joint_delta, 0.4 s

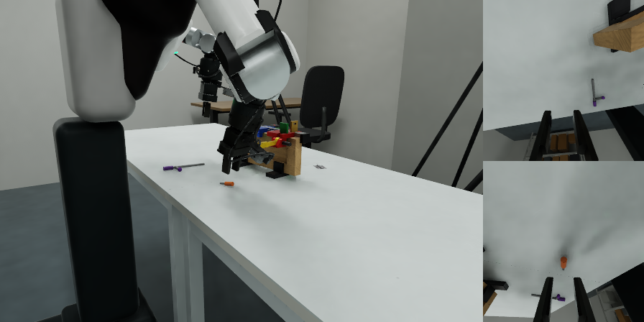R joints -32 -38 47 -113 -44 75 42, 180 -52 59, -6 17 -98, -93 -35 -1, 30. L joints -59 82 -57 -112 77 77 55, 276 315 171, 5 -3 -100, -24 -97 2, 27. Camera -296 -916 328, 49 83 -25, 86 -51 0

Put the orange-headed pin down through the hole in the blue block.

R504514507544505475479501 L501500501500501499500499
